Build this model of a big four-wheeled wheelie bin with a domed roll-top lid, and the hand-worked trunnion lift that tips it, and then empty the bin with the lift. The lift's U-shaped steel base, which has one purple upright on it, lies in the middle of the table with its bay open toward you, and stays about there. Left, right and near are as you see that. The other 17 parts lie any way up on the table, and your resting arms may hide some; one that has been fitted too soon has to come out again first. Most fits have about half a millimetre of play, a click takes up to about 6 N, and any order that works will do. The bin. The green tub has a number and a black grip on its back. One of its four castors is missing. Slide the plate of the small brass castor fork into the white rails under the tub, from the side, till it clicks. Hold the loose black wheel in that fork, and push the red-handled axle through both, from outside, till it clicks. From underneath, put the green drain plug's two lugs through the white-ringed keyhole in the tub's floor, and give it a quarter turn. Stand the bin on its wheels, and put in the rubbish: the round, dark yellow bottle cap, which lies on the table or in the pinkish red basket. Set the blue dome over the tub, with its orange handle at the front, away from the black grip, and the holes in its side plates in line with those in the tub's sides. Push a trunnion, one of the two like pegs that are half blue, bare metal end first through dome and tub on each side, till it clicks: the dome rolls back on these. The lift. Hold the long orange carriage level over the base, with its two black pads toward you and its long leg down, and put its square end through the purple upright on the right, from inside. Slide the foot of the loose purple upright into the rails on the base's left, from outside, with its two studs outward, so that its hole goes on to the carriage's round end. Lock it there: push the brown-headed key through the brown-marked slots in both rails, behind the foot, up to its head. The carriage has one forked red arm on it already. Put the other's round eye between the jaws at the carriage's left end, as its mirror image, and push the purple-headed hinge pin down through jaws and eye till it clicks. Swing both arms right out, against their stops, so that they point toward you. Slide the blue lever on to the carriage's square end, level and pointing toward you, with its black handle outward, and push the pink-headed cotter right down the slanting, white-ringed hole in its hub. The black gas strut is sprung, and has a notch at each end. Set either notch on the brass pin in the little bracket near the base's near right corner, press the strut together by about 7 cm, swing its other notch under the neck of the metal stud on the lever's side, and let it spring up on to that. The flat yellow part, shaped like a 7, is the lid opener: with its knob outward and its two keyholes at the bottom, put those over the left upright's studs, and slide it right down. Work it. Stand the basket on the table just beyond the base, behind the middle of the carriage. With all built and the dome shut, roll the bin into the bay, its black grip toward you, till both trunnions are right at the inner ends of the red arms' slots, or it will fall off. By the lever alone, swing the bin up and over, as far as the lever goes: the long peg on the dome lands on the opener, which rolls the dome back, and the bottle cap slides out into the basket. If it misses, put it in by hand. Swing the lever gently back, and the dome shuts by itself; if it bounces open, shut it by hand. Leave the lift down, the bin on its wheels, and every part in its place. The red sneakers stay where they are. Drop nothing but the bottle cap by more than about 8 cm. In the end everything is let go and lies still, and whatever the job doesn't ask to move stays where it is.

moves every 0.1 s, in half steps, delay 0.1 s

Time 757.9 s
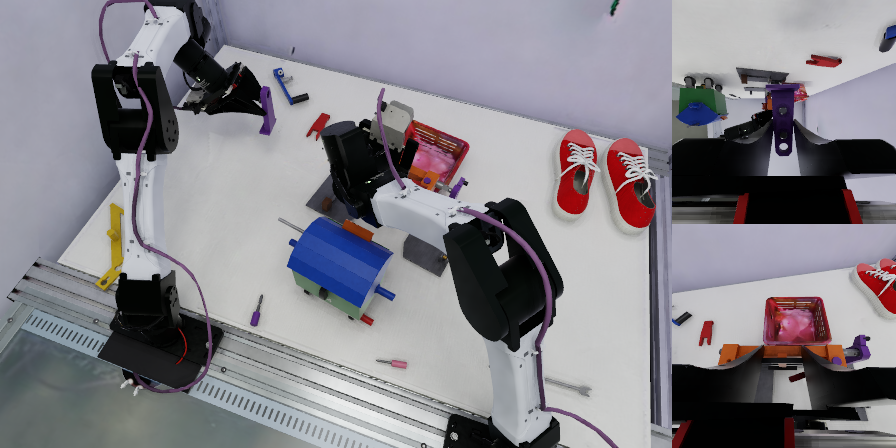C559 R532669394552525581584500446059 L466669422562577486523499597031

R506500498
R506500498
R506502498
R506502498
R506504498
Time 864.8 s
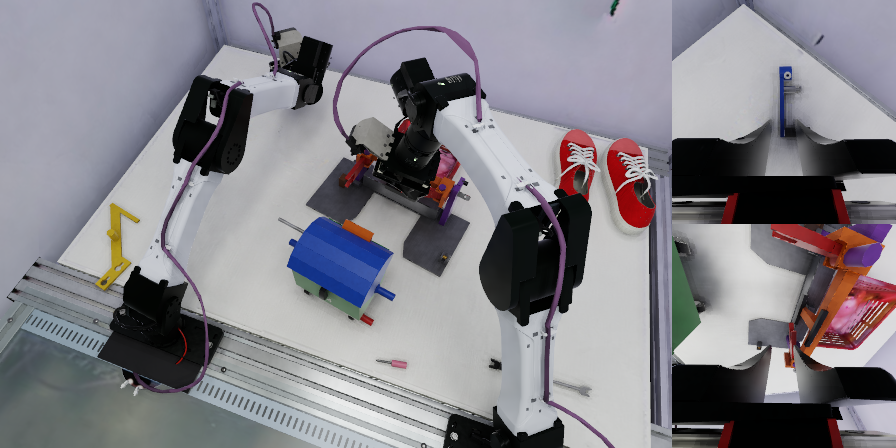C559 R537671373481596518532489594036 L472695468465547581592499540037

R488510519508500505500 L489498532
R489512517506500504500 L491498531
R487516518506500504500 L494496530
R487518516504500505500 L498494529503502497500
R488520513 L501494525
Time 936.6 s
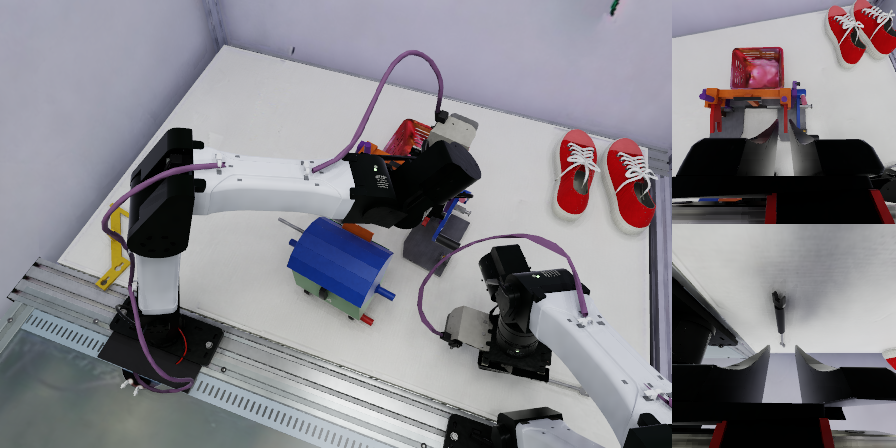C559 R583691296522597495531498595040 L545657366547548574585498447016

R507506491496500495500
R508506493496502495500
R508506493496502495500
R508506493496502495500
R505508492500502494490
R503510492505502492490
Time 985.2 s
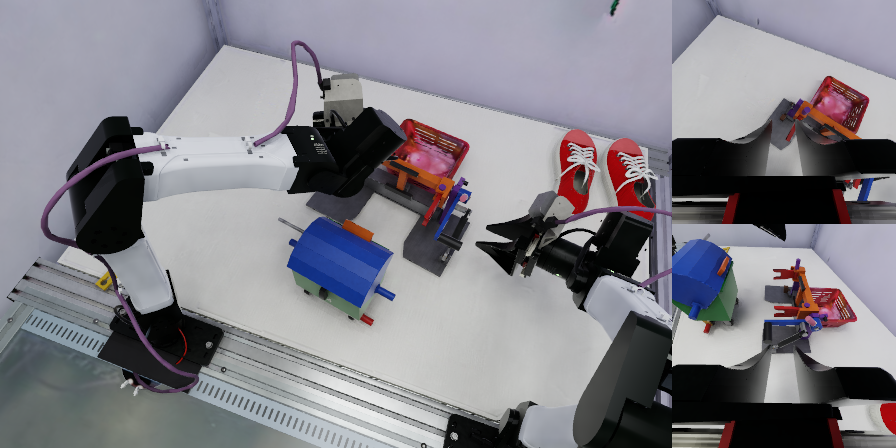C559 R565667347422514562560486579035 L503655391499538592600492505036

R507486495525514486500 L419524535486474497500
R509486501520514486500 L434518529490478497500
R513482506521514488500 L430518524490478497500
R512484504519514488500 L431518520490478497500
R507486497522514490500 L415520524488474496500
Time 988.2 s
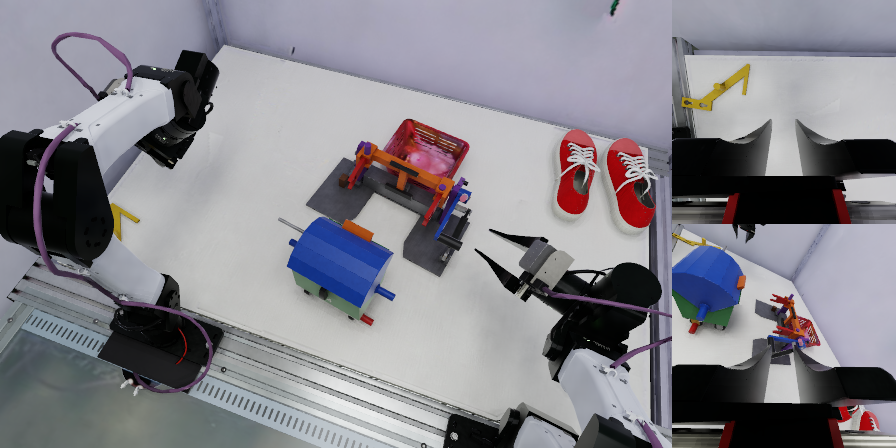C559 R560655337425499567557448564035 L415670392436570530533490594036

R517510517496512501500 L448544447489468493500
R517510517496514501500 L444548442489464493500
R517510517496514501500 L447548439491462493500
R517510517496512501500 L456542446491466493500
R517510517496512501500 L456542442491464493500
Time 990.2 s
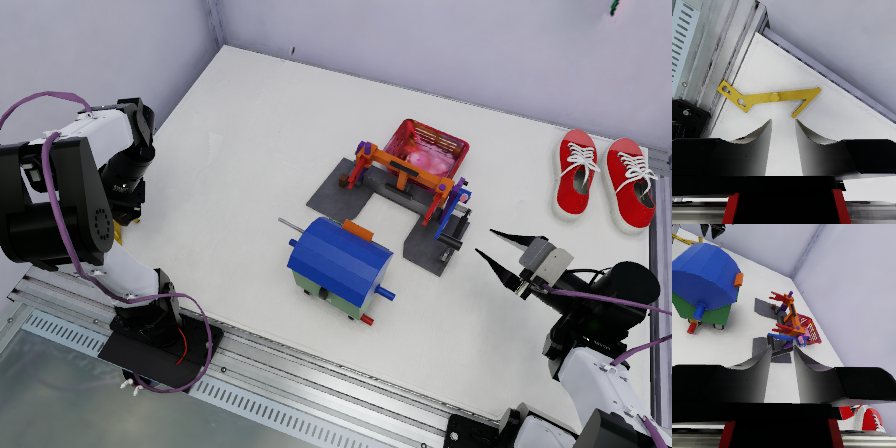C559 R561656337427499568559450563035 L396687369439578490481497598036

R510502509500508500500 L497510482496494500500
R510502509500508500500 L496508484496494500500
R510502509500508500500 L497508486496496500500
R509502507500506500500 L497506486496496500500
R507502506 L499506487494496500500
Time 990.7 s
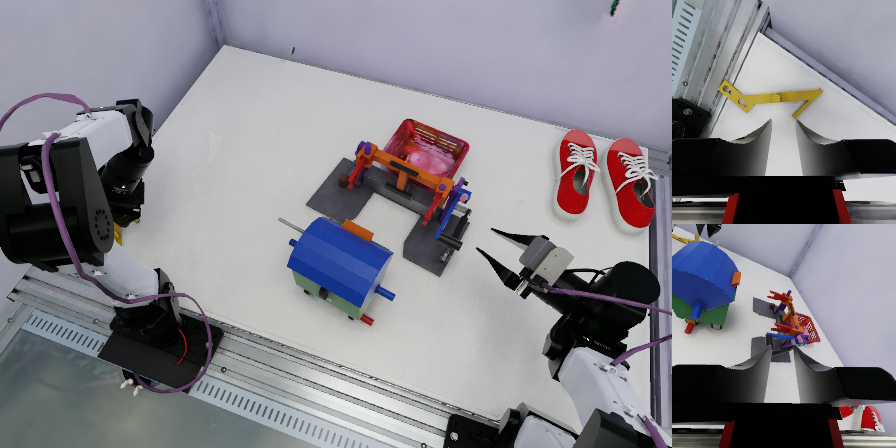C559 R561657338428499570560450562035 L396688368439579490480497598036

R503500503 L499506487494496500500
L499506487494498500500
L499506485494498500500
L499506485494498500500
L499506485494498500500
L499506485494498500500
L499506485494498500500
L499506485494498500500
L499506487494498500500
L498506488494498500500
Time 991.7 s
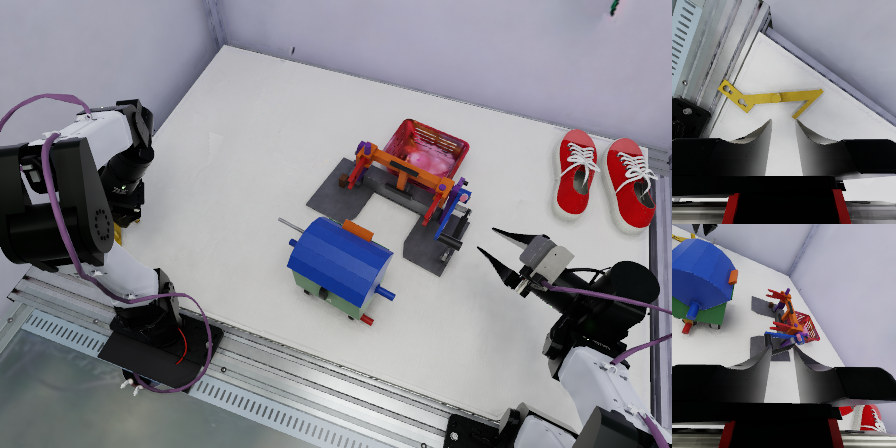C559 R562657338429500570561450562035 L396688368439579489479497598036

L498504490
L498504490
L499504492
L499504492
L499504492
L499504492
L499504492
L499504492
L498504494
L499504496
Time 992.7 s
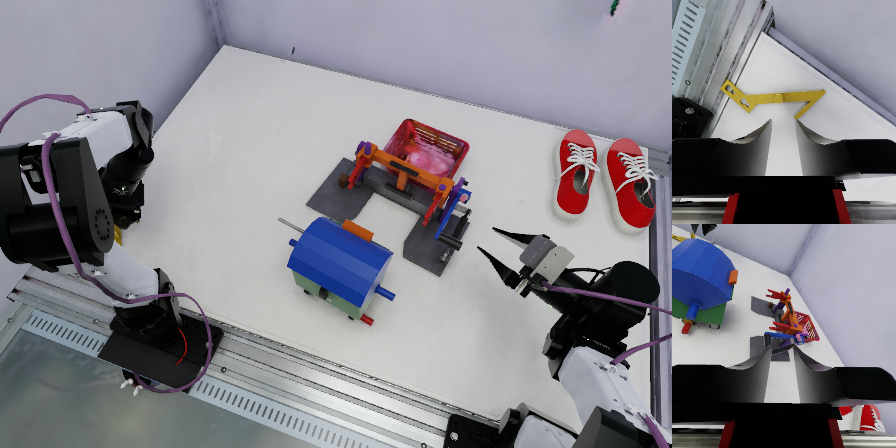C559 R562657339429500570561450562035 L396688367439579488478498598036

L499504496
L499504496
L496506495
L493508494
L489514493
L485516495499502503500
L481520496500502504500
L480520499502504506500
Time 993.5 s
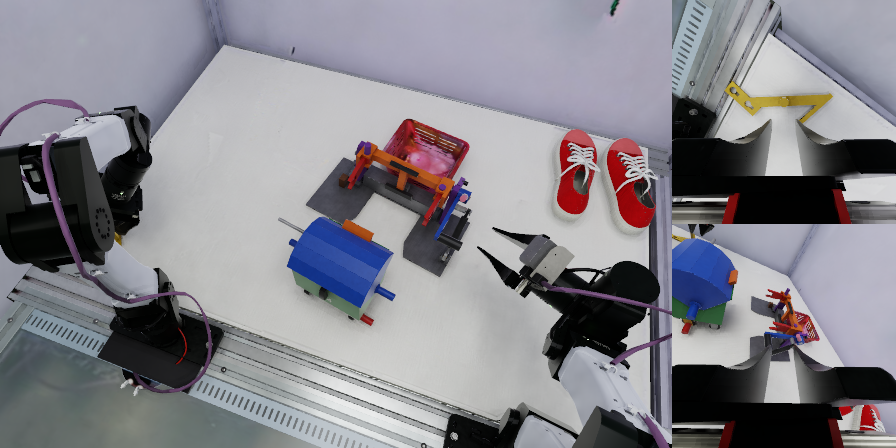C559 R562657339429500570561450562035 L395691364440579485476500597036

L475520503503506507500
L472520506503506507500
L476510511503506507500
L475508514503506507500
L477508513503506507500
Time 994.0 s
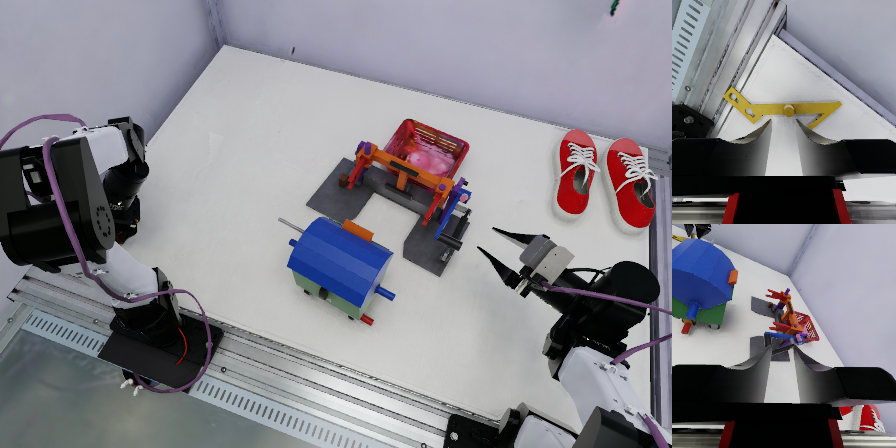C559 R562657339429499570561450562035 L392694363440579485475500597036

L478508509500506506500
L479510506500506506500
L479510508498506507500
L479510508498506507500
L479510508498506507500
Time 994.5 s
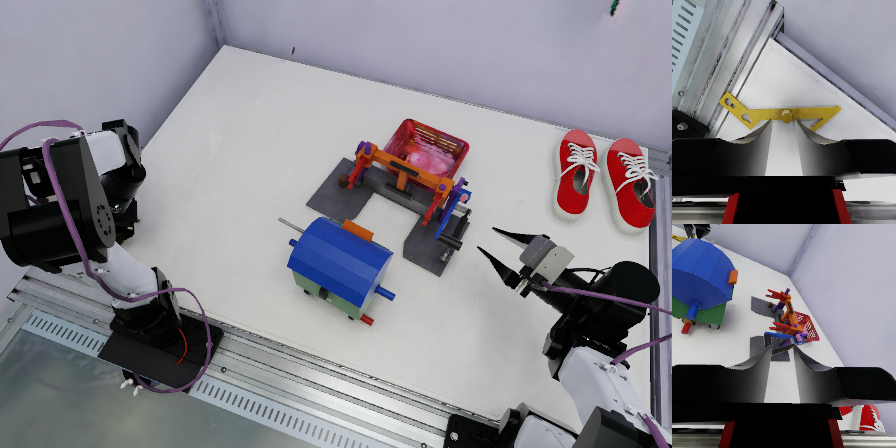C559 R562657339429499570561450562035 L390697363440579486475499597036

L481506507500506506500
L483504506500506506500
L486500508500506506500
L486498509500506506500
L488498509498504507500
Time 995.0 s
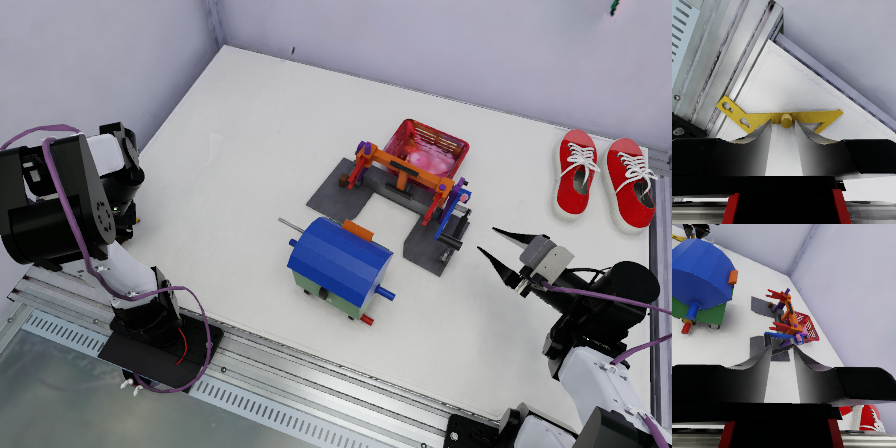C559 R562657339429499570561450562035 L389698363440579486476499597036

L489498506498504507500
L489498506498504507500
L489496506500504506500
L489496506500504506500
L489496506500504506500
L489496506500504506500
L489496506500504506500
L489496506500504506500
L491496505
L495498504
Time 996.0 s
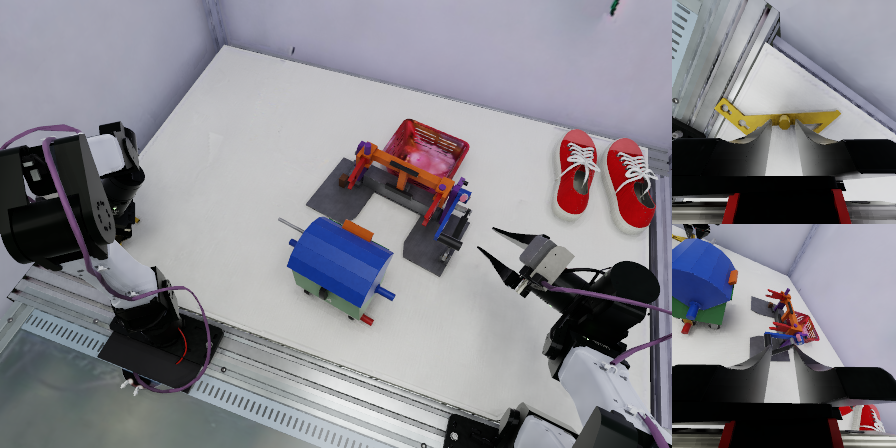C559 R562657339429499570561450562035 L388698363438577487477498597036

hold
hold
hold
hold
L500500500498500501464
L500500500498500501464
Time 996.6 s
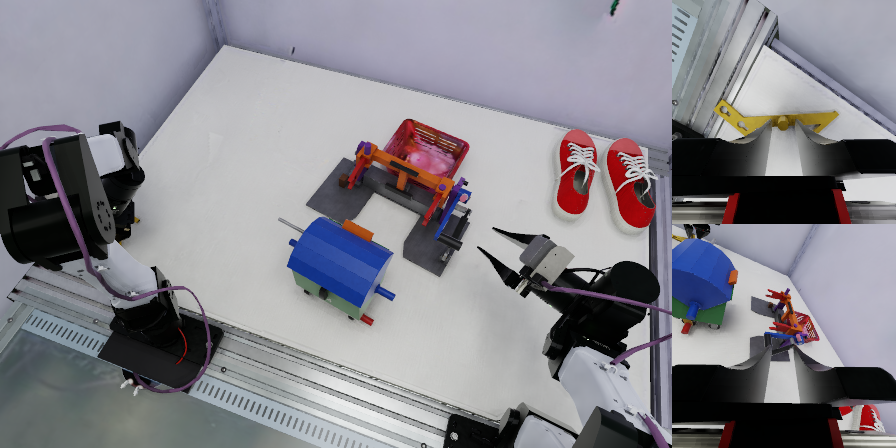C559 R562657339429499570561450562035 L388698364437577487478498597024

L500500500498500501477
L501502502500500500487
L501502502500500500487
L501502502500500500487
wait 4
L503484503
L506466504
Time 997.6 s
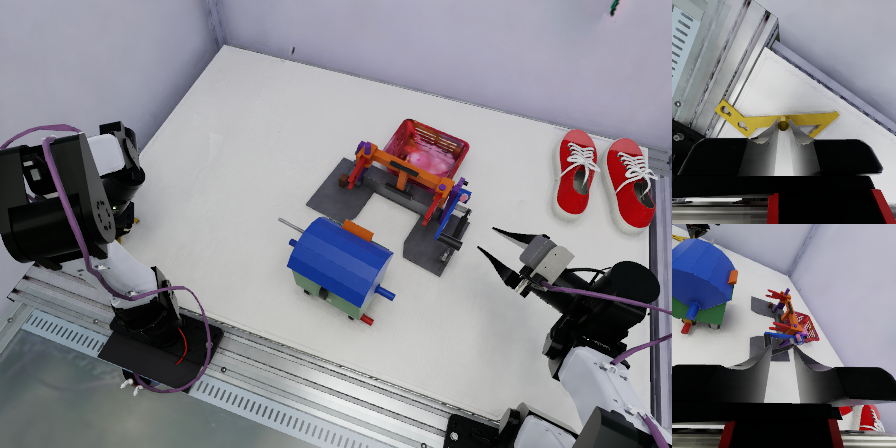C559 R562657339429499570561450561035 L388697363437576487478499598015

L511434507501500497490
L516402513
L537398531512506487490
L559414537515510477490
L565446525511510472490
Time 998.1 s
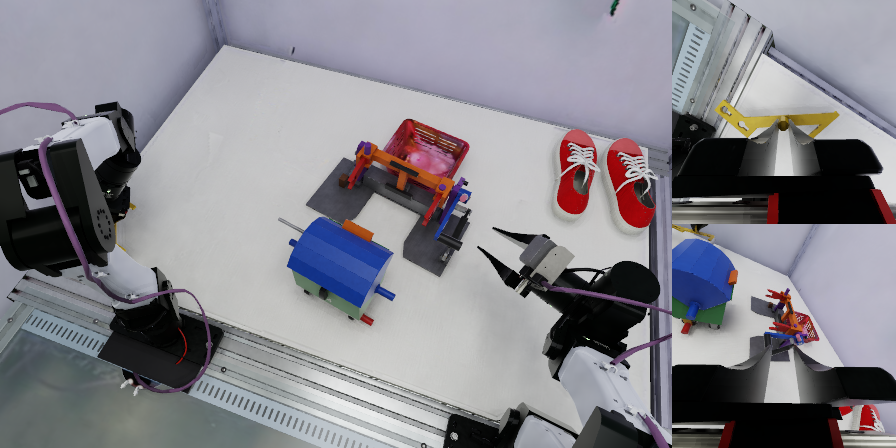C559 R562657339429499570561450561035 L389687367437577489481498598015

L578460526510512464490
L586462529512514459490
L580462531514514463490
L587456533517516459490
L592450529516516458490
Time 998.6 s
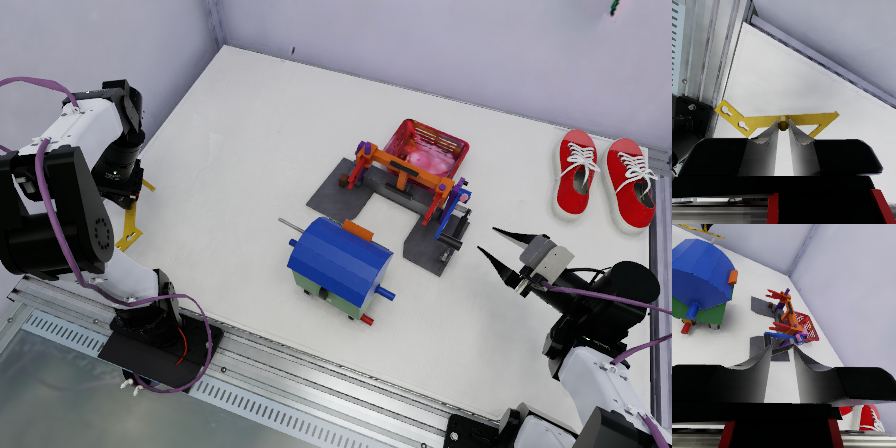C559 R562657339429499570561450561035 L401681373450587499491496599015

L585452526516516462490
L590446530517518459490
L596448528514520458490
L588450524513520461490
L588458539513520461490
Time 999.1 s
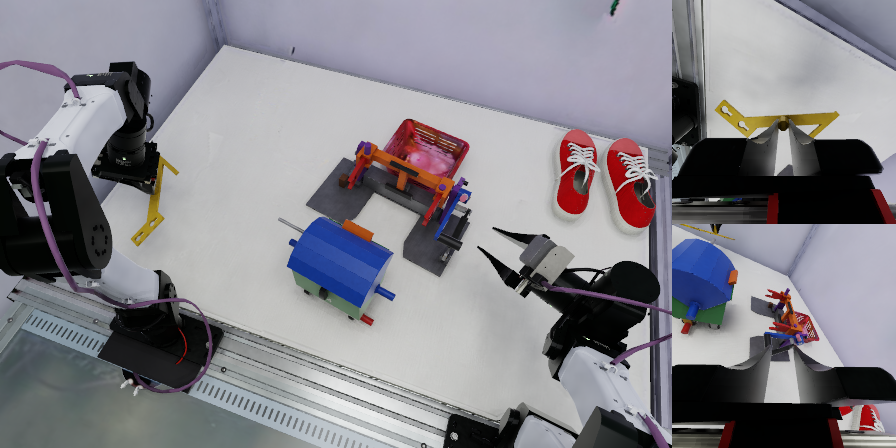C559 R562657339429499570561450561035 L413676378465593508498491600015

L586468551510522460490
L586474564510522460490
L590478573510524460490
L593480576512524459490
L592474578516524458490
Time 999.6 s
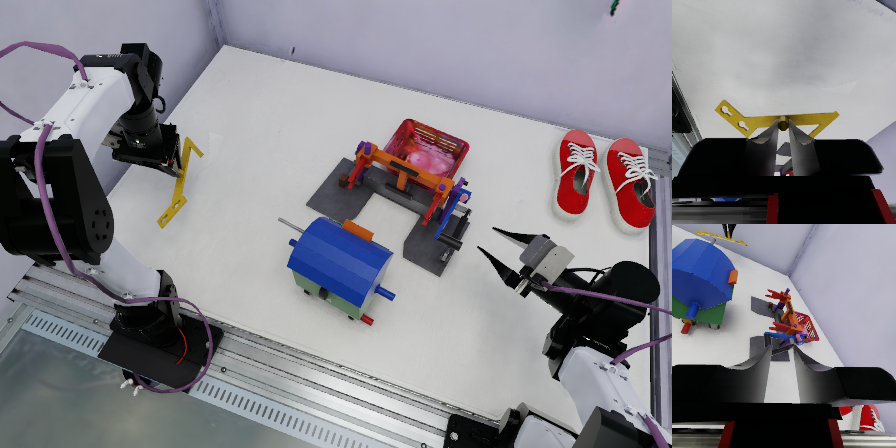C559 R562657339429499570561450561035 L426674387485598513508488599015

L595472582518526457490
L599472580518526457490
L597470576517528459490
L601470575516528458490
L603468574518528457490
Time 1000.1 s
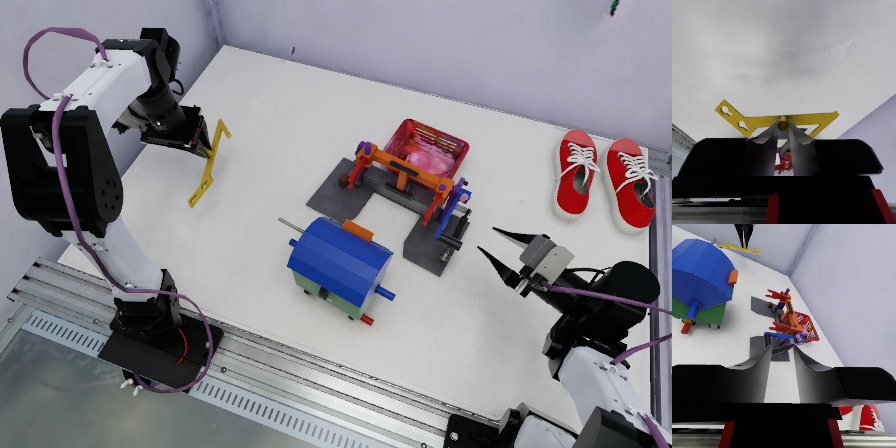C559 R562657339429499570561450561035 L439674399504598518518482597015

L598466567516526458490
L604466565518528457490
L606462565517530455490
L600462560518528457490
L606462558517530455490
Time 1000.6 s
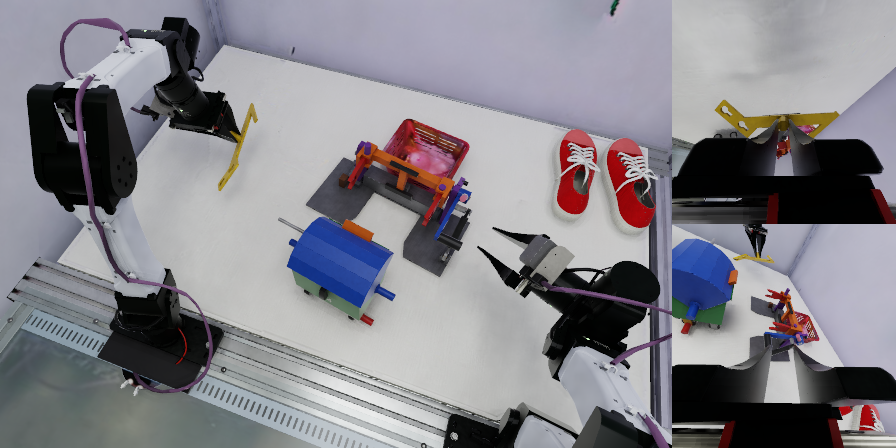C559 R562657339429499570561450561035 L453675410523595520526474593015

L609460555517532455490
L600458550516530458490
L606458548517532455490
L609458544516532453490
L595456537515528456490
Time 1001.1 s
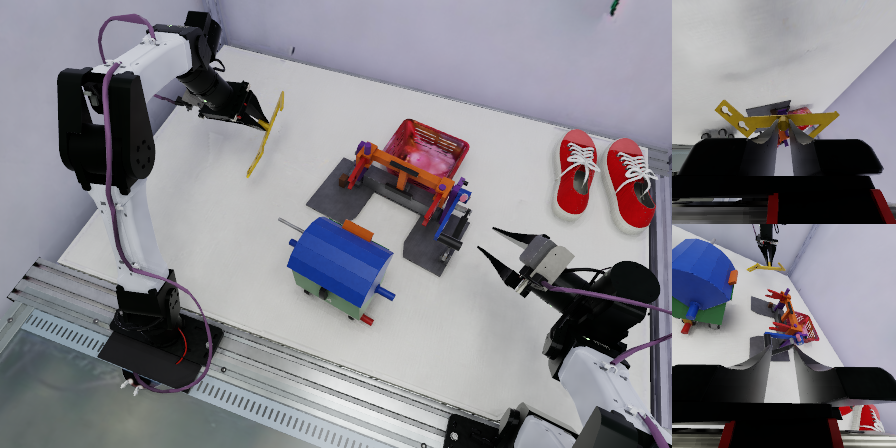C559 R562657339429499570561450561035 L465675418539590520533466588015

L603456536516532453490
L606454532517534449490
L594452528517530455490
L602454526516534451490
L607452522517538449490
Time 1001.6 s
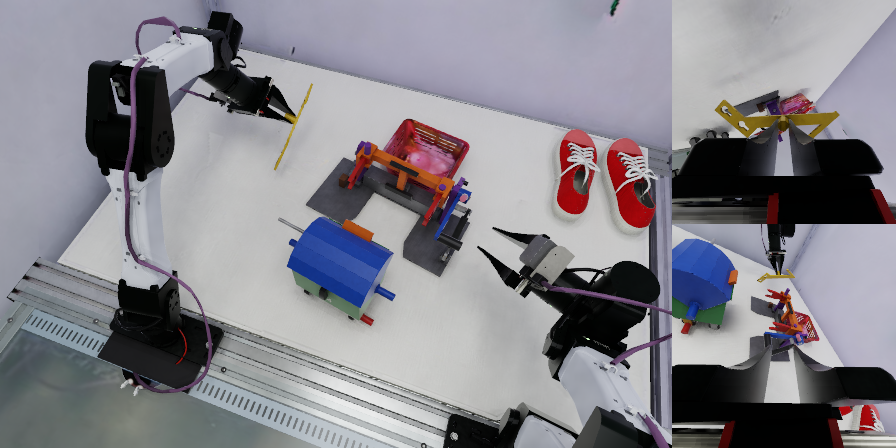C559 R562657339429499570561450561035 L479677423556581516538457582015

L589448520515532454490
L594452511516534451490
L596452504515536449490
L600448505515540445490
L604450503517542444490
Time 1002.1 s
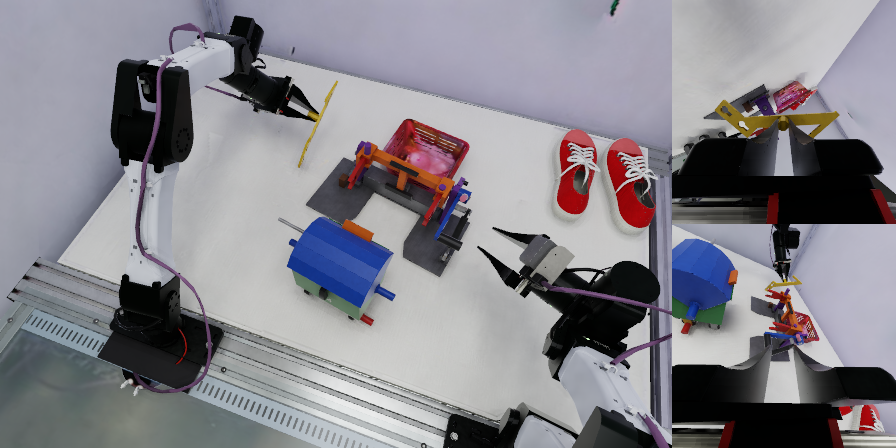C559 R562657339429499570561450561035 L494678427572568509542446573015

L593452492514540446490
L582450486513536450490
L562442487512528457490
L552438485512522463490
L546436485509518469490
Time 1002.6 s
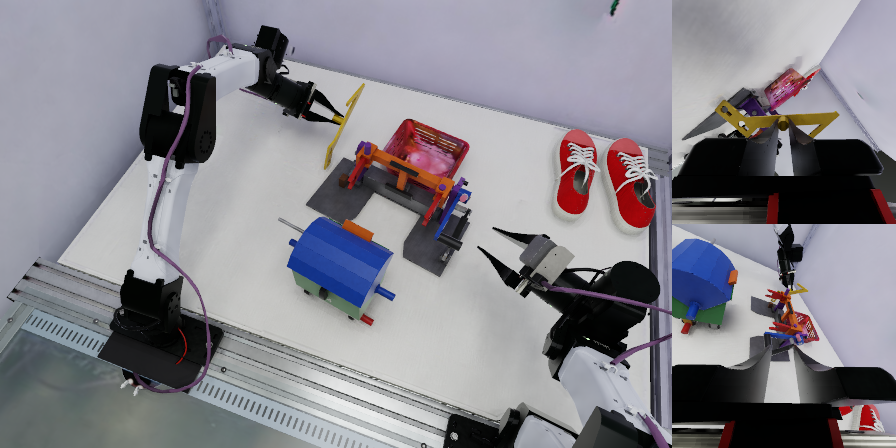C559 R562657339429499570561450561035 L506681426583556499543438566015

L543440484508516471490
L542444480505514474490
L537448479503512475490
L535450478502510478490
L531452475500510478490
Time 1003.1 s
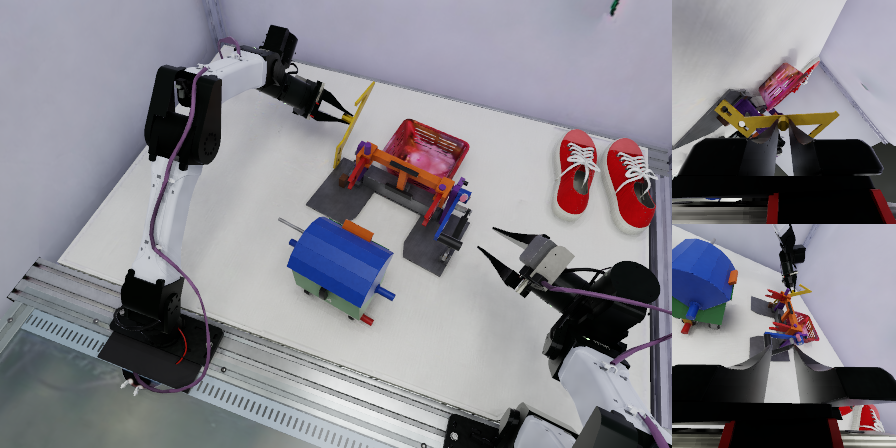C559 R562657339429499570561450561035 L510679426584554499543434562015

L528448477499510479490
L528448477502510482490
L524448478502508482490
L518448480502508482490
L513448484503508484490
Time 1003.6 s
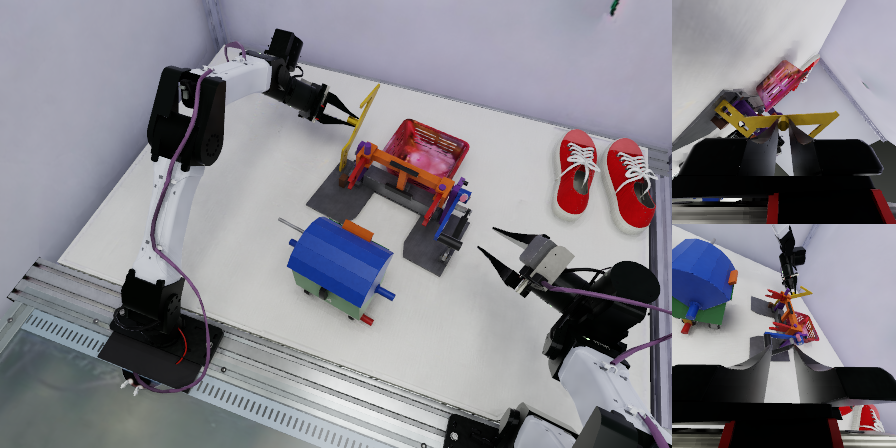C559 R562657339429499570561450561035 L513680424586551498541434563015

L511448485503508486490
L511448485503508486490
L511448485503508486490
L511448485503508486490
L511448485503508486490
L511448485503508486490
L511450485503508486490
L510450486503508486490
L507454491504506488490
L502462495503504490490
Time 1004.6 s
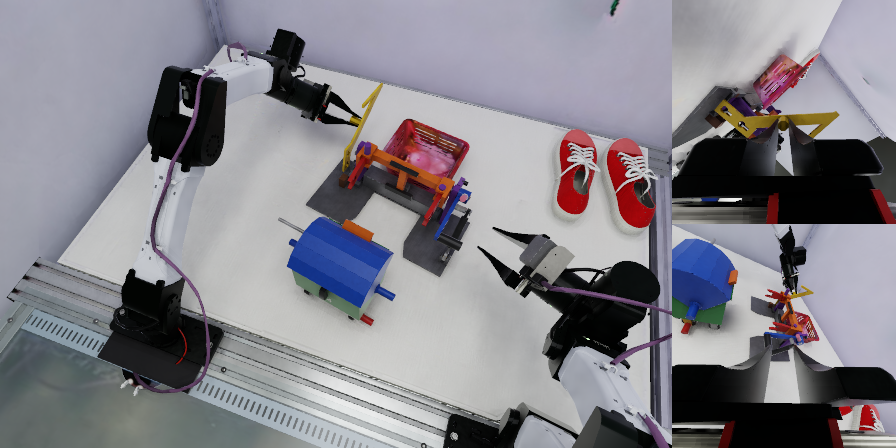C559 R562657339429499570561450561035 L514677423587549496541433562015

L501468497503502492490
L501470497503502492490
L501470497503502492490
L501470497502502493490
L501470497502502493490
L501470497502502493490
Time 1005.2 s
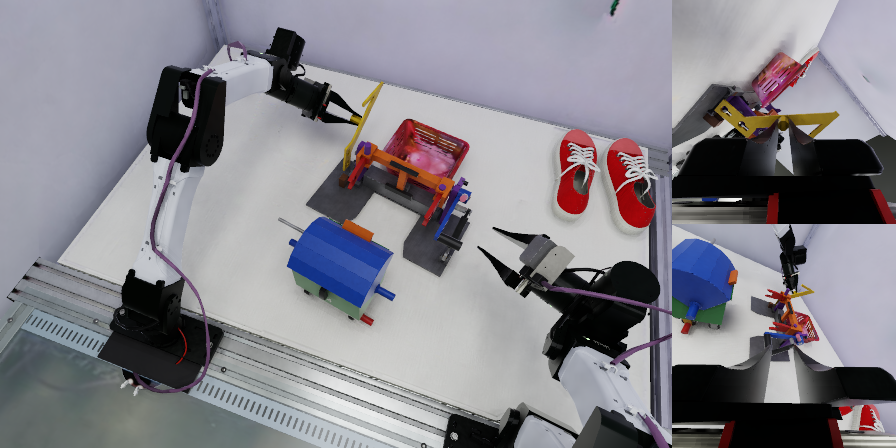C559 R562657339429499570561450561035 L514677423587549496540432561015

L501470497502502493490
L501470497502502493490
L501470497502502493490
L501472497502502493490
L501478497502502493490
L499488498
hold
L498504501
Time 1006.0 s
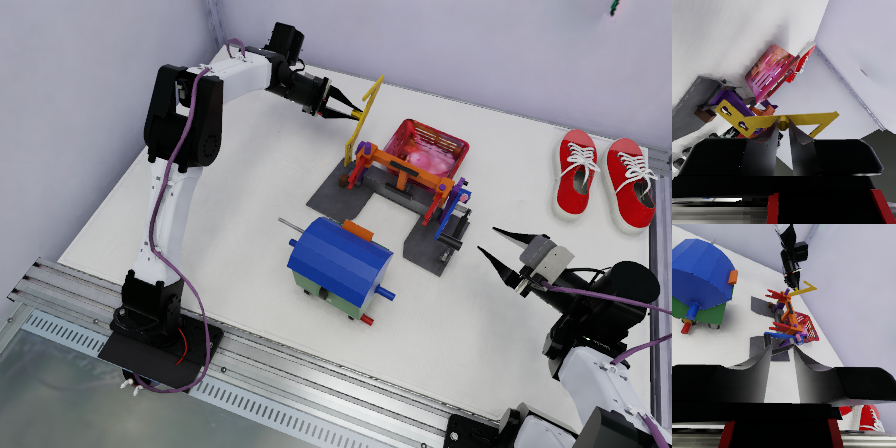C559 R562657339429499570561450561035 L515673422589546496539430560015

L498504501
L498504501
L498504501
L500504500
L500504500
L503504497
L504502494
L507502491499498498490
L511500489
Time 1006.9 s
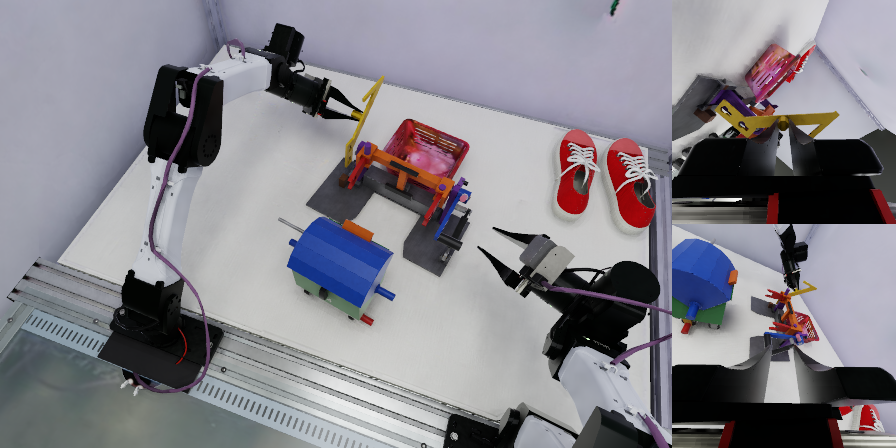C559 R562657339429499570561450561035 L515673422589546496538431561015

L510498492
L509498496
L506500500503498497490
L504504500
L503504501
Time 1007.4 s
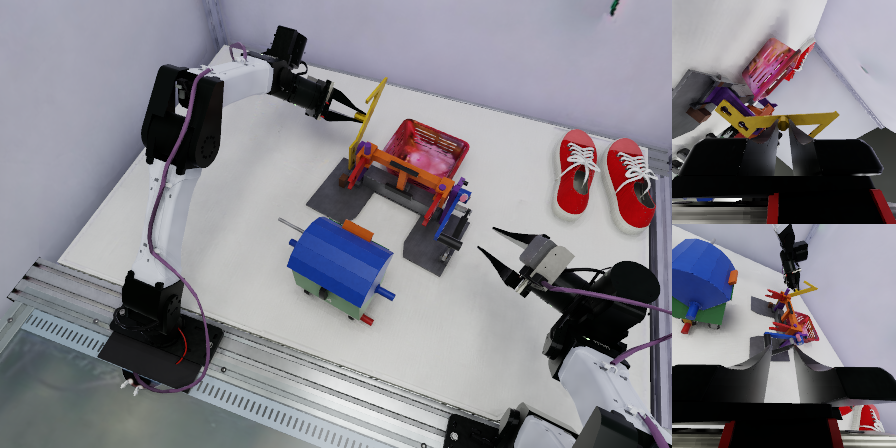C559 R562657339429499570561450561035 L516672420590544496537430561015

L503502503
hold
hold
hold
hold
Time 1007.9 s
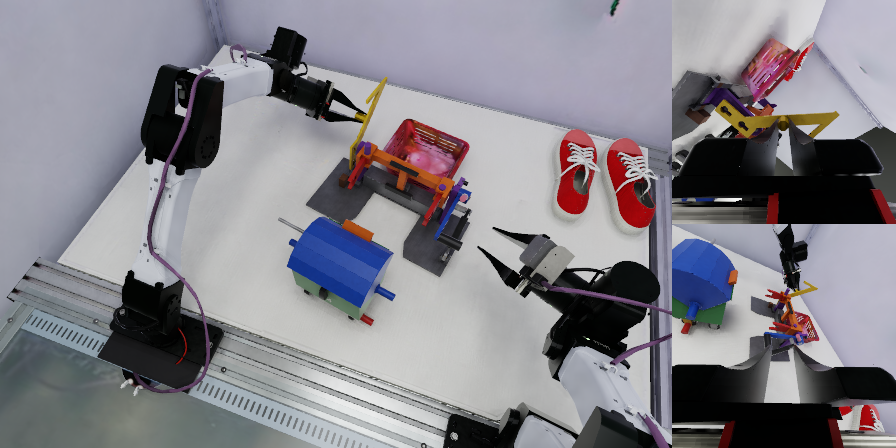C559 R562657339429499570561450561035 L517672420590544497536430561015

hold
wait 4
L502502499
hold
hold
hold
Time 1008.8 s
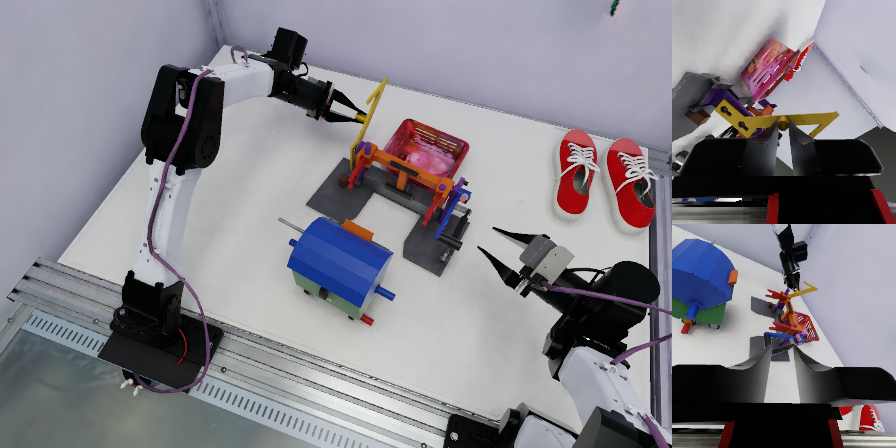C559 R562657339429499570561450561035 L517673420590544497536429561015

L502500499
L504500499
L505500496
L507500497
L507500495
L507502495
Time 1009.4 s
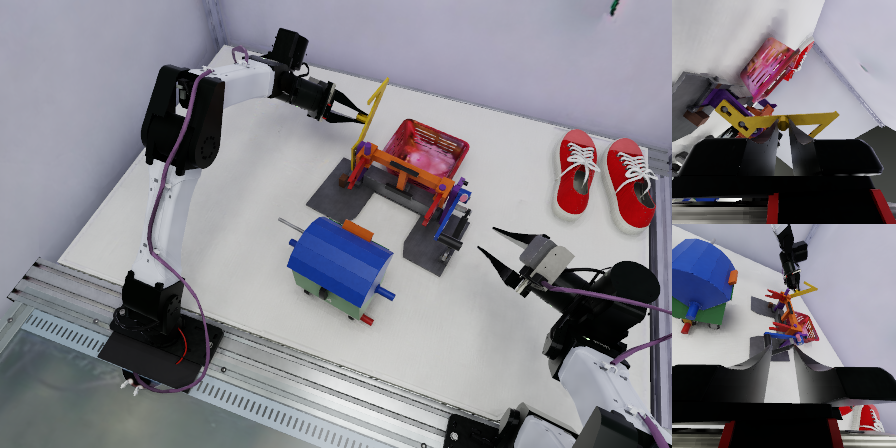C559 R562657339429499570561450561035 L518672419590543497536429560015

L507502495
L506502498
L506502498
L506502498
L504502499
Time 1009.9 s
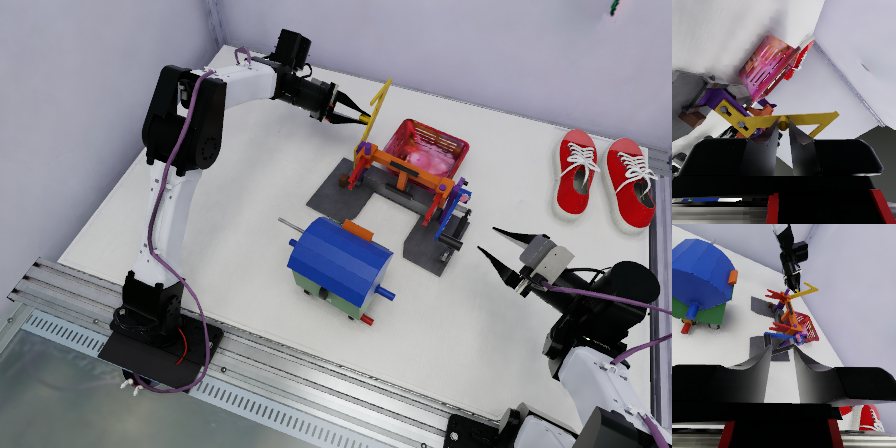C559 R562657339429499570561450561035 L519672419590543496536429560015

L504502499
L504502499
L504504499
L504504499
L504502499
L504504499
L504502499
L504502499
L504504499
L504504499
L504504499
L504504499
L504502499
L504502499
L504502499
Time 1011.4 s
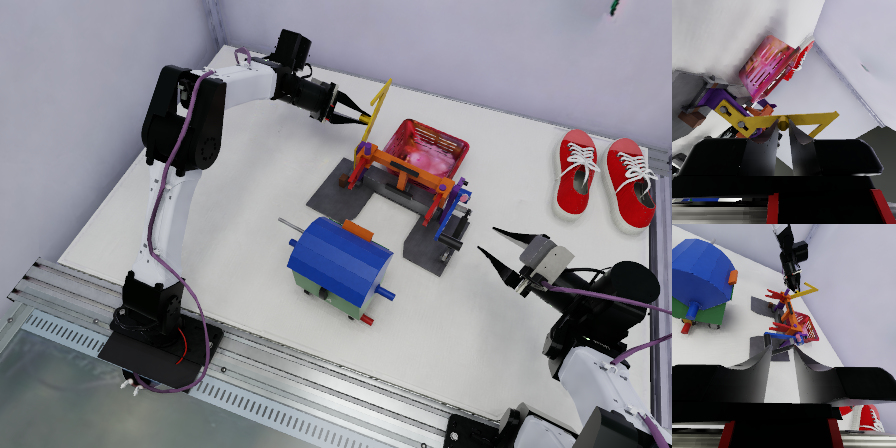C559 R562657339429499570561450561035 L519672419590543497536429560015

hold
hold
hold
L501504497
L501504497
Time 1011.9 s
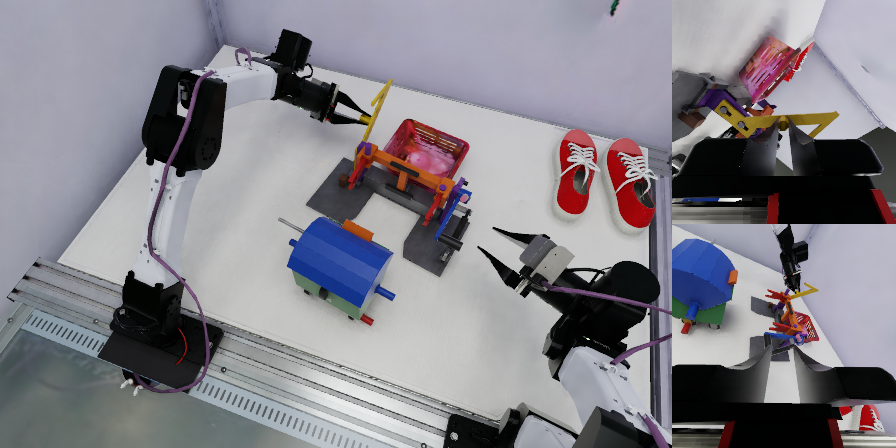C559 R562657339429499570561450561035 L519673419590544497536429560015

L501506497
L501508497
L501508497
L500510500
L501512497
L502512499
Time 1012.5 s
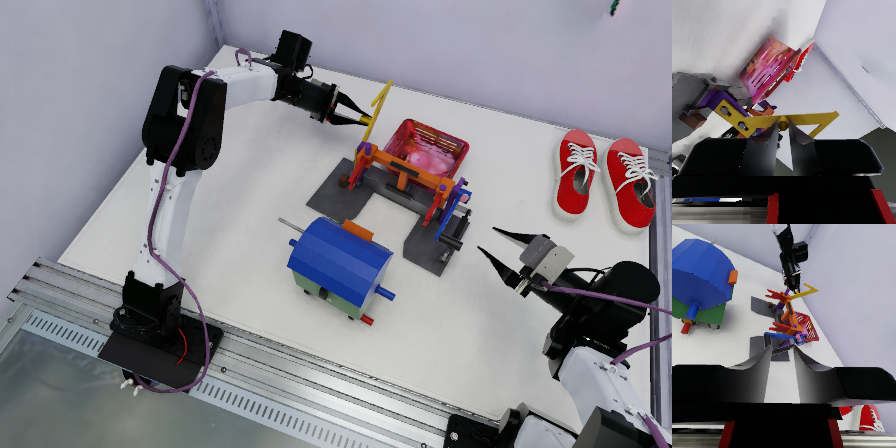C559 R562657339429499570561450561035 L519673419590544498536429560015

L502514499
L502514499
L502516499
L500518500
L499522498496500501490
L499524498
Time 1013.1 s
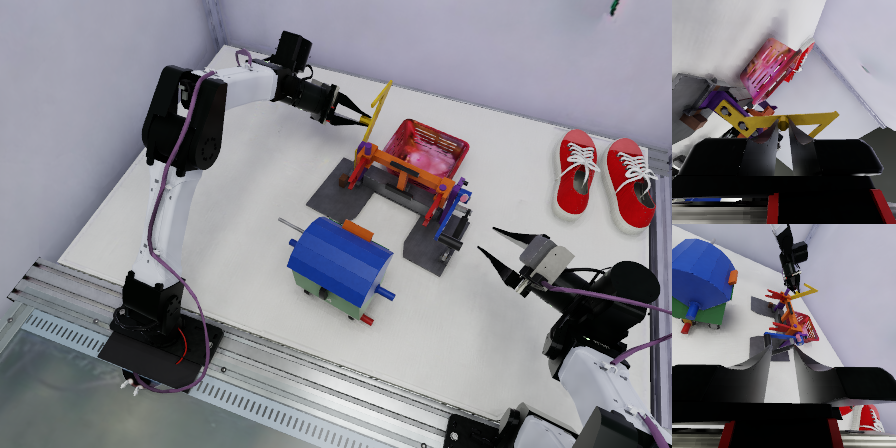C559 R562657339429499570561450561035 L519673419590544498536429560015

L499528498495500504490
L497530499493500505490
L497528499493500505490
L497528499493500505490
L497528499493500505490
L497528499493500503490
L497526499493500503490
L497526499493500503490
L497526499494500502490
L497526499494500502490
L497526499494500502490
L497526499494500502490
L497526499494500502490
L497524499494500502490
L497524499494500502490
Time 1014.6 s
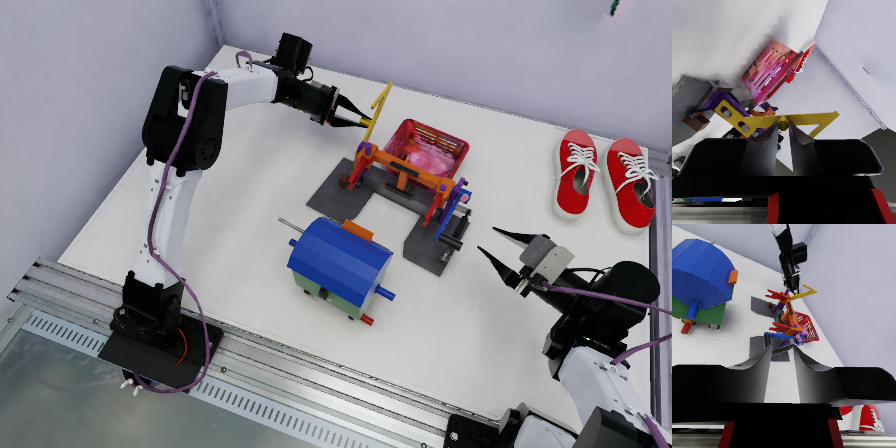C559 R562657339429499570561450561035 L519674419590544498536429560015

L497524499494500502490
L497524499494500502490
L497524499494500502490
L497524499493500503490
L497522499494500502490
L497522499494500502490
L499522498494500502490
L497522499494500502490
L499522498494500502490
L497522499494500502490
L499522498494500502490
L497520499494500502490
L497520499494500502490
L497520499494500502490
L499520498494500502490
L499520498494502502490
L499520498494500502490
L499520498494500502490
L499520498494500502490
L499520498494502502490
L497520499494502502490
L499520498494502502490
L499516498494500502490
L499516498494500502490
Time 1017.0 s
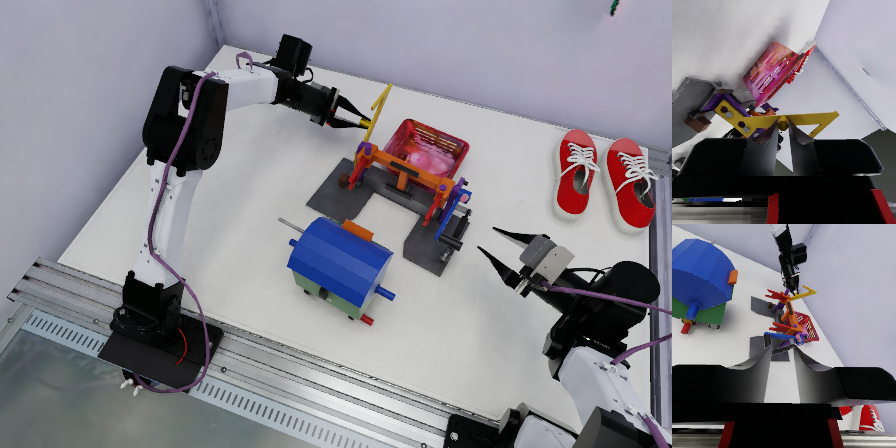C559 R562657339429499570561450561035 L519675419590544498536429560015

L499516498494500502490
L499516498
L499516498
L499516498
L499512498
L499510498498502501490
L499506498
L501504497
L501502497500502500490
L501500497
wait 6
L499498498
L497494499
L496492500
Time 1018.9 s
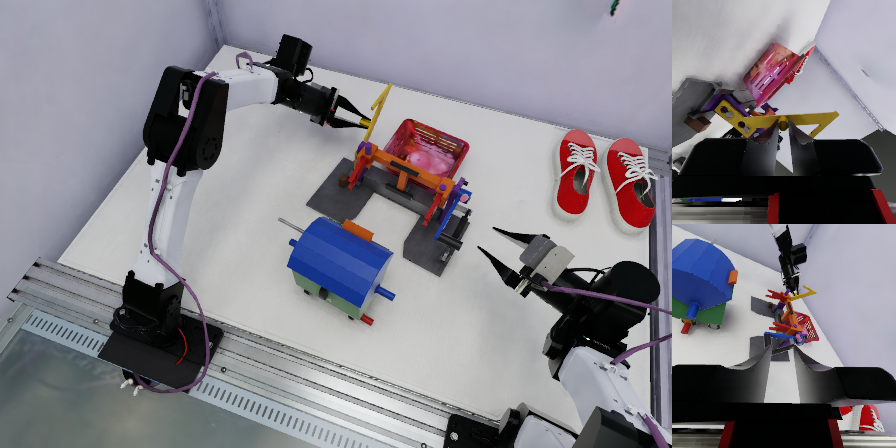C559 R562657339429499570561450561035 L519675419589545498536430561015

L496490501
L496490501
L496490501
L496490501504500499521
L496490501504500499521
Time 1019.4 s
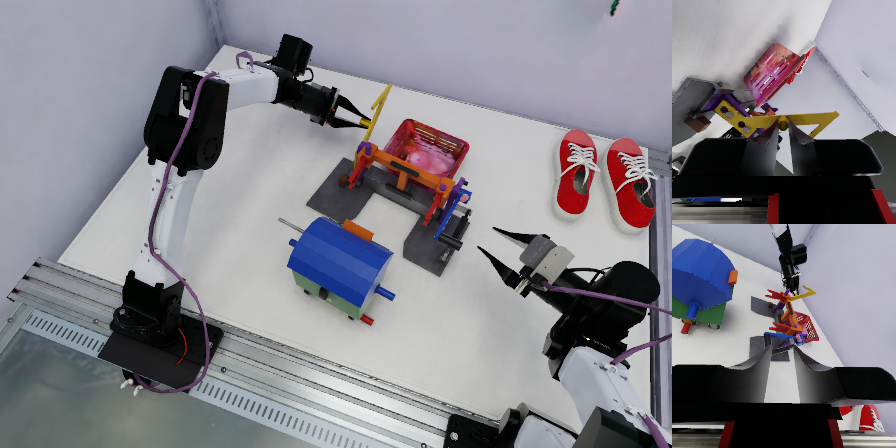C559 R562657339429499570561450561035 L519675419589545498536430562015

L496490501504500499519
L496486506507500497500
L497484508509500496500
L497484508509500496500
L497484508509500496500
